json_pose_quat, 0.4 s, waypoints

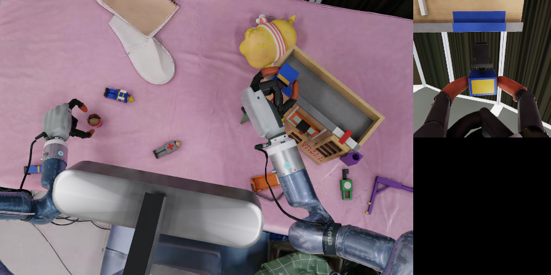R 521 -145 365, 88 -48 0, 48 88 1, 35, tips 28 101 118, 23 131 140, 4 69 73, -14 77 67, -32 79 67. L 403 346 56, 27 -42 -86, 85 53 0, 55, tips -17 86 128, -3 134 152, 7 71 81, 25 77 72, 45 80 77. Camera 228 -36 1111, 18 4 -98, 20 -98 0
{"right": {"position": [0.521, -0.145, 0.365], "rotation": [0.686, 0.179, 0.684, -0.174], "gripper": 0.035, "thumb": [0.028, 0.101, 0.118], "index": [0.023, 0.131, 0.140], "middle": [0.004, 0.069, 0.073], "ring": [-0.014, 0.077, 0.067], "little": [-0.032, 0.079, 0.067]}, "left": {"position": [0.403, 0.346, 0.056], "rotation": [0.228, 0.466, 0.846, -0.125], "gripper": 0.055, "thumb": [-0.017, 0.086, 0.128], "index": [-0.003, 0.134, 0.152], "middle": [0.007, 0.071, 0.081], "ring": [0.025, 0.077, 0.072], "little": [0.045, 0.080, 0.077]}}

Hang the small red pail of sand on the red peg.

{"right": {"position": [0.520, -0.146, 0.360], "rotation": [0.679, 0.188, 0.691, -0.160], "gripper": 0.000, "thumb": [0.029, 0.101, 0.118], "index": [0.023, 0.130, 0.140]}, "left": {"rotation": [0.228, 0.466, 0.846, -0.126], "gripper": 0.053, "thumb": [-0.017, 0.085, 0.128]}}
